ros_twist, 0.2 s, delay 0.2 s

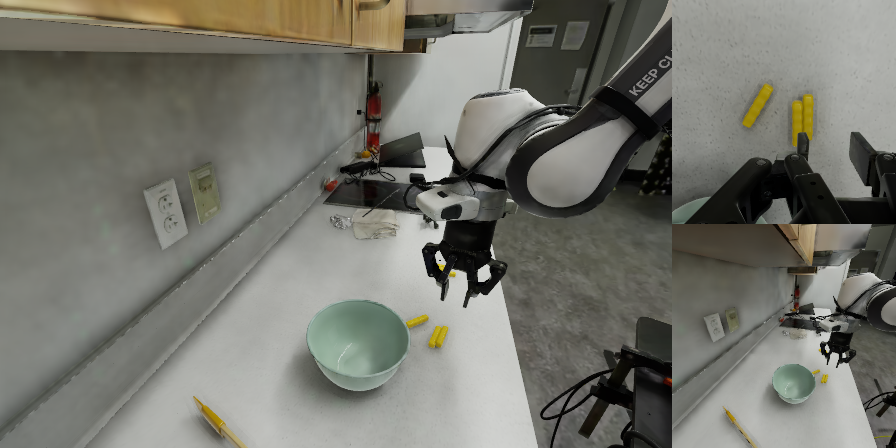R 482 45 95, 0 2 -100, -99 -13 -1, 32. Camera 344 542 484, 58 -68 -45, -77 -64 -1

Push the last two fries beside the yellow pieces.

twist: {linear: {x: 0.003, y: 0.004, z: -0.006}, angular: {x: 0.00, y: 0.00, z: 0.00}}
gripper: {position: 0.032}
